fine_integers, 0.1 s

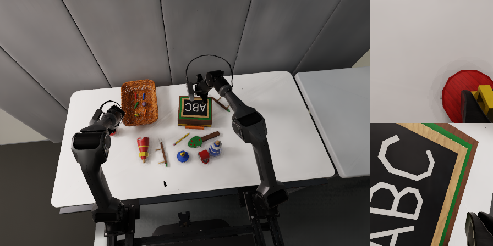R 548 -82 112, 34 30 -89, 91 14 39, 4. L 412 374 60, 18 46 -87, 93 -36 1, 14. Camera -80 21 982, 47 -3 -88, -9 -100 -1
54829,-8233,11220,18847,23160,6986,383,41241,37419,5966,-23030,-15823,-6114,1447

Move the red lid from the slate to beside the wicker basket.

54807,-8452,11016,18887,23147,6817,377,41296,37800,4506,-22769,-15967,-6127,0
